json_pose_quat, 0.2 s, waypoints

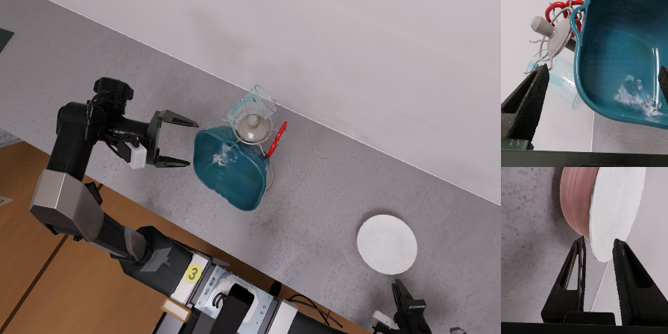R 254 -384 112, 72 43 -54, 47 26 84, 21. L 278 241 393, 34 -90 -27, -71 -6 -70, 88. Camera 128 7 990, 27 14 -95, 46 -89 0
{"right": {"position": [0.254, -0.384, 0.112], "rotation": [0.233, 0.441, 0.757, 0.421], "gripper": 0.021}, "left": {"position": [0.278, 0.241, 0.393], "rotation": [0.120, 0.422, -0.675, 0.594], "gripper": 0.088}}

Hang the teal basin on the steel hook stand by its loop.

{"done": true}
